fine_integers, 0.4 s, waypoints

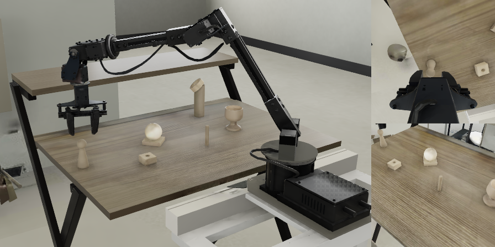R 322 286 88, -2 2 -100, -33 -94 -1, 39. Camera -609 640 454, 78 -52 -34, -55 -84 1
32216,28596,8821,-30837,5233,430,3899

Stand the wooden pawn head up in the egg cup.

32299,29051,8285,-30681,5670,264,3846
